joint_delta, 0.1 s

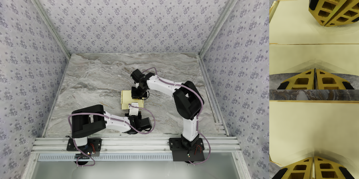R joints 41 113 81 -46 -16 41, 287 0 53, -1 34 -94, 3 -94 -34, 0. L joints -78 109 50 -13 -56 -67, 213 14 26, 84 3 -54, 2 -100 -3, 0. Camera -113 -3 855, 50 1 -86, 0 -100 -1

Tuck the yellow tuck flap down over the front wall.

R499517498505498499500 L510499487531520515500
